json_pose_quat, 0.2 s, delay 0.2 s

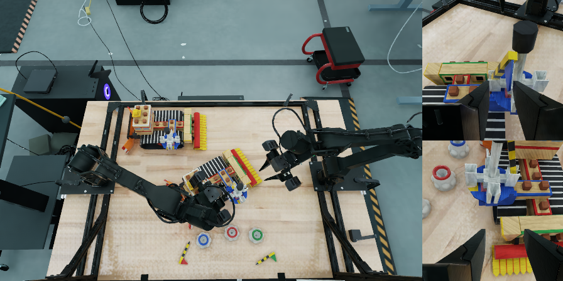R -33 -175 180, -22 64 -73, 90 43 10, 33. L -90 -31 185, 48 -70 -53, -85 -53 -7, 21. Camera -304 19 1016, 43 -1 -90, -1 -100 0
{"right": {"position": [-0.033, -0.175, 0.180], "rotation": [0.281, -0.480, -0.797, -0.234], "gripper": 0.033}, "left": {"position": [-0.090, -0.031, 0.185], "rotation": [0.209, 0.756, -0.438, 0.439], "gripper": 0.021}}

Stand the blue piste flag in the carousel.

{"right": {"position": [-0.033, -0.175, 0.179], "rotation": [0.281, -0.479, -0.798, -0.234], "gripper": 0.034}, "left": {"position": [-0.092, -0.035, 0.186], "rotation": [0.184, 0.742, -0.445, 0.465]}}
